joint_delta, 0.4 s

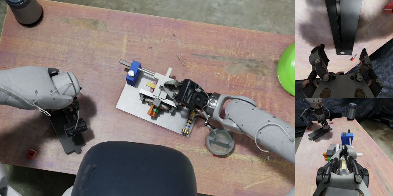R joints -11 -47 -35 -83 -32 -15 -35, 400 -40 162, 25 94 -24, 97 -26 0, 5. L joints -11 -56 58 -97 84 -45 -7, 292 308 59, -14 21 -97, -55 80 25, 99. Camera 181 -15 1303, 15 2 -99, 15 -99 0

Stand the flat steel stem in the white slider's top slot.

R491492499515497500490495 L500500500500500500500501
